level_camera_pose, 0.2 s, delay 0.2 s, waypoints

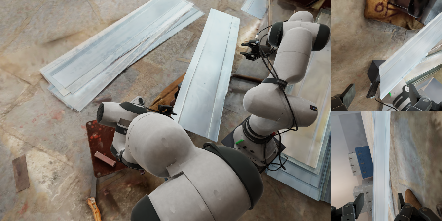R 511 1064 1004, -89 24 39, 13 95 -29, 61. L 37 863 373, 71 68 18, 31 -54 78, 89. Camera 1221, 1 89 46, 100 -1 0
R628766501411524539513595471061 L509716343571568518531446578089

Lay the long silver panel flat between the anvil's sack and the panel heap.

R629768504411519542508596473061 L512715344571568519531446578088
